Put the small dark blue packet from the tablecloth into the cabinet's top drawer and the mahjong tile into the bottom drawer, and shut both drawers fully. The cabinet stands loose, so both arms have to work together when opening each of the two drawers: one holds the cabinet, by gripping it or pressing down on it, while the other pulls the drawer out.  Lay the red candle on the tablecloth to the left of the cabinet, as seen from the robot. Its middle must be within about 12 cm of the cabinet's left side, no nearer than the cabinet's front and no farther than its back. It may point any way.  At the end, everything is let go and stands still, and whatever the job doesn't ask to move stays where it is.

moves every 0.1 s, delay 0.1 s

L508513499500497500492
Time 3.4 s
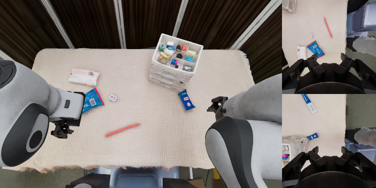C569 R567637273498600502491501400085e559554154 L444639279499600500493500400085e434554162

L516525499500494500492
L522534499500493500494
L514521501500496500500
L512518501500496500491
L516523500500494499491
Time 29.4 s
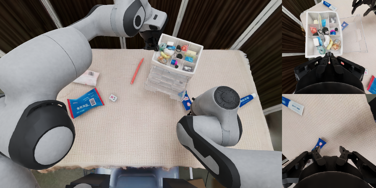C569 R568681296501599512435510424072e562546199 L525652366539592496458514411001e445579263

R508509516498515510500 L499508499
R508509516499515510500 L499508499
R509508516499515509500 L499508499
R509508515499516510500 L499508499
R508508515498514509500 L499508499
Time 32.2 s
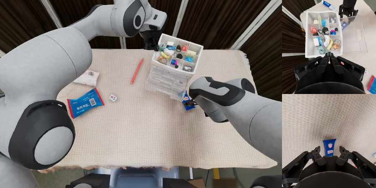C569 R574698312475596515406479474072e565555228 L525652366539592496458514411001e445579263

R496514504 L499508499
R496515504500501500500 L499508499
R499507503 L499508499
R498504502 L499508499
R499506501 L499508499
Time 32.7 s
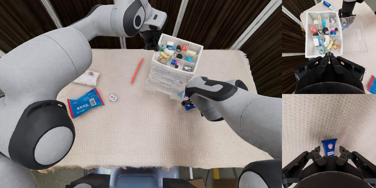C569 R573703313475596515405479475072e565558232 L525652366539592496458514411001e445579263

R498509502 L499508499
R499510502 L499508499
R499506502 L499508499
R499504501 L499508499
R499504501 L499508499
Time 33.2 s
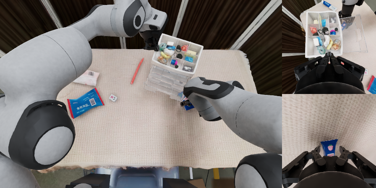C569 R572706314475596515405479475072e565559235 L525652366539592496458514411001e445579263

R500504501501500500460 L499508499
R500502501501500500460 L499508499
R501500501500500500460 L499508499
R500500501500500500460 L499508499
R500501500500500500460 L499508499
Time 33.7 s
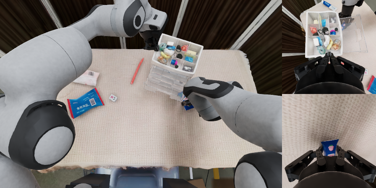C569 R572706314475596515405479475045e565560235 L525652366539592496458514411001e445579263

R500502499500500500460 L499508499
R500501500500500500460 L499508499
R500501500500500500460 L499508499
L499508499
L499508499
L499508499
L499508499
L499508499
L499508499
L499508499
L499508499
L499508499
L499508499
L499508499
L499508499
R508481491500498499490 L499508499
R517461481500497498490 L499508499
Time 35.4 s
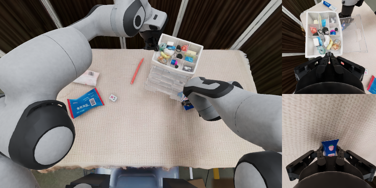C569 R573706314476596515406480474045e566558231 L525652366539592496458514411001e445579263

R525445477501496498490 L499508499
R524446479501494498490 L499508499
R519452486500491496490 L499508499
R514450490500488494490 L499508499
R506443495502486493490 L499508499
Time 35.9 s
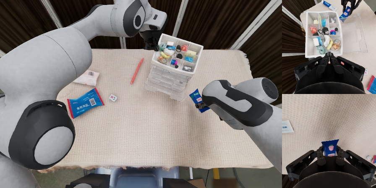C569 R583679305480597514410487459045e566548209 L525652366539592496458514411001e445579263

R502442496502485493490 L499508499
R498446498501485493490 L499508499
R497448501501485493490 L499508499
R486461506502484493490 L499508499
R477472509502484493490 L499508499
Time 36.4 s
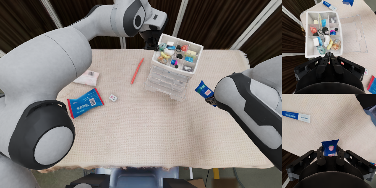C569 R582651306488598514425500434045e564546192 L525652366539592496458514411001e445579263

R469489513501487493490 L499508499
R470496515501490494490 L499508499
R472499515501491495490 L499508499
R484498509501495497490 L499508499
R483497509501495497490 L499508499
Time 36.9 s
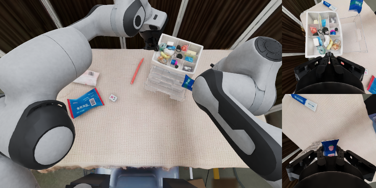C569 R566649313495599514440508420045e562546194 L525652366539592496458514411001e445579263

R479499512502492496490 L499508499
R466500516502490495490 L499508499
R478500511501495497490 L499508499
R484498510501495497490 L499508499
R480498513501492496490 L499508499
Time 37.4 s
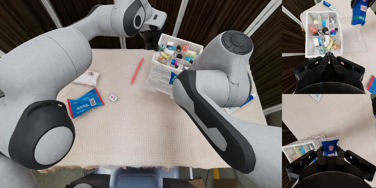C569 R555650319499599516452513413045e560546199 L525652366539592496458514411001e445579263

R466500516501491495490 L499508499
R478500511501495497490 L499508499
R491508509501497498490 L499508499
R495517509501496498490 L499508499
R492516507501497498490 L499508499
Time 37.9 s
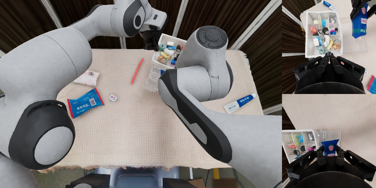C569 R544654325502599517464516408045e558547205 L525652366539592496458514411001e445579263

R497514505 L499508499
R504509502 L499508499
R504514502 L499508499
R502514502 L499508499
R502506502 L499508499
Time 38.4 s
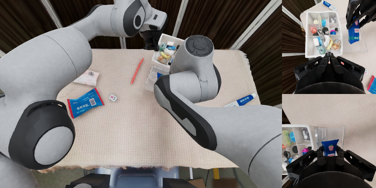C569 R543663326502599517465516408045e558549211 L525652366539592496458514411001e445579263

R502504501 L499508499
R502504501 L499508499
R502506502 L499508499
R502505502 L499508499
R502505502 L499508499
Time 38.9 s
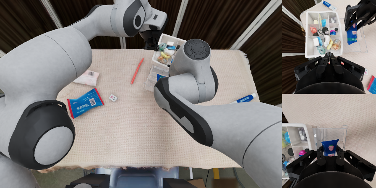C569 R543666327502599517465517408045e558549214 L525652366539592496458514411001e445579263

R502504501 L499508499
R502501501 L499508499
R502498500 L499508499
R502497500 L499508499
R502497500 L499508499
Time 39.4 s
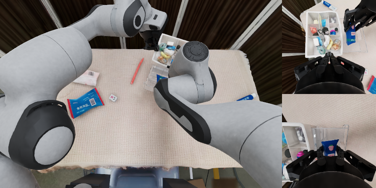C569 R543668327502599517465517408045e558550215 L525652366539592496458514411001e445579263

R502497500 L499508499
R502497500 L499508499
R502498500 L499508499
L499508499
L499508499
L499508499
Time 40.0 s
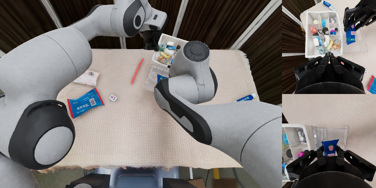C569 R544667327503598517465517408045e558550215 L525652366539592496458514411001e445579263

L499508499
R500500500500500500514 L499508499
R500500500500500500512 L499508499
R500500500500500500512 L499508499
R500500500500500500506 L499508499
L499508499
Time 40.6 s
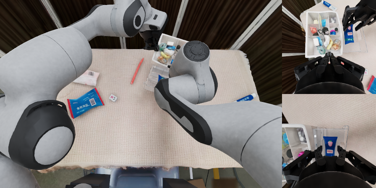C569 R544667327503598517465517408057e558549214 L525652366539592496458514411001e445579263

L499508499
L499508499
L499508499
L499508499
L499508499
L499508499
R498483496500498499500 L499508499
R497466493501497498500 L499508499
R494470489502491494500 L499508499
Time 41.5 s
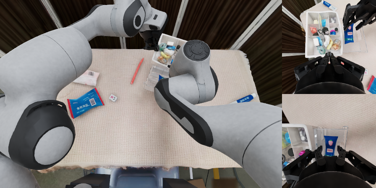C569 R543660326504598518467518407056e558549212 L525652366539592496458514411001e445579263

R494489488502486491500 L499508499
R493506488502486490500 L499508499
R495500490503486490500 L499508499
R495493489503486490494 L499508499
R494496488503485490494 L499508499
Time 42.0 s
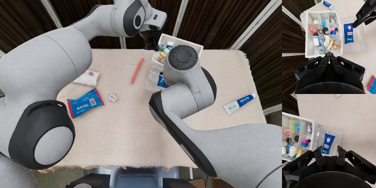C569 R540656320516596525497526403055e557547202 L525652366539592496458514411001e445579263

R494499488502485490493 L499508499
R494498489503486490500 L499508499
R494497490503486490500 L499508499
R494498490503485490500 L499508499
R495500490503485491500 L499508499
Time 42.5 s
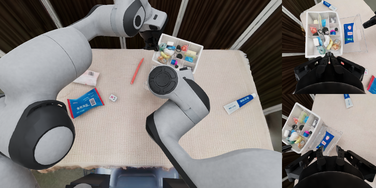C569 R536655315526590535529527408048e557546195 L525652366539592496458514411001e445579263

R495501491503486491500 L499508499
R495503492503485490495 L499508499
R495504494502485490495 L499508499
R496506495503486491500 L499508499
R497507495503486490500 L499508499
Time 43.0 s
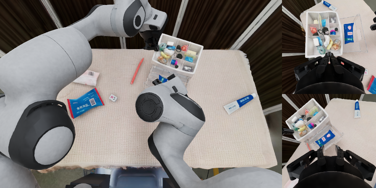C569 R534656311531583546557523421042e556546191 L525652366539592496458514411001e445579263

R496509496503485490500 L499508499
R496510497503485491500 L499508499
R497511499503486491500 L499508499
R497514498503486490500 L499508499
R495514499503485490500 L499508499
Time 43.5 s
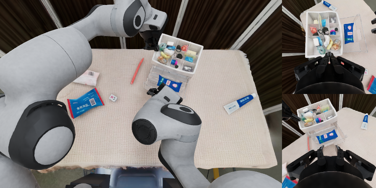C569 R532661309531575559580512441042e555546192 L525652366539592496458514411001e445579263

R495514499503485491500 L499508499
R497514499502486491500 L499508499
R496514500502486491500 L499508499
R500509508502491494500 L499508499
R504506515501496498500 L499508499
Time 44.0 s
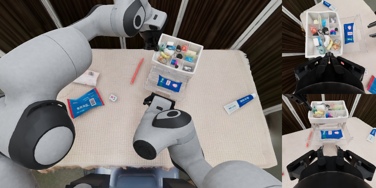C569 R530668309527567569593500463042e554546197 L525652366539592496458514411001e445579263

R507503522 L499508499
R507503524 L499508499
R509503528 L499508499
R510502532 L499508499
R506502522 L499508499
